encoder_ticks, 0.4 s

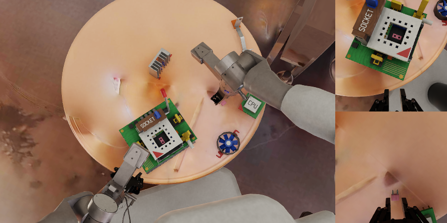R joints 36 30 -69 -59 71 57 -17, 388 -229 35, 0 0 -100, 32 -95 0, 21. L joints -46 47 115 -109 -65 17 32, 243 86 108, 32 -39 -86, -78 -63 0, 20. Camera 113 32 1304, 22 -7 -97, -30 -95 0
2454,2384,1264,1379,2853,2700,1855,21,1527,2581,3354,806,1313,2243,2413,20

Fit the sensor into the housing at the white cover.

2483,2374,1199,1414,2873,2668,1880,23,1527,2581,3353,806,1313,2243,2413,20
